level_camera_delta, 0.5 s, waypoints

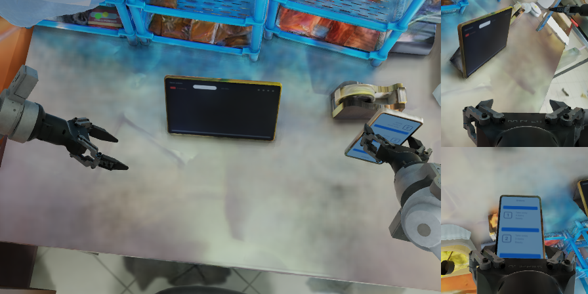R 330 925 310, 4 71 70, -97 -15 20, 88. L -192 930 266, 78 61 -14, 35 -61 -71, 101. Camera 1119, 0 96 29, 100 0 0

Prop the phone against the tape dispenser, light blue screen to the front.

R492543512512485487472 L500500500500500500501
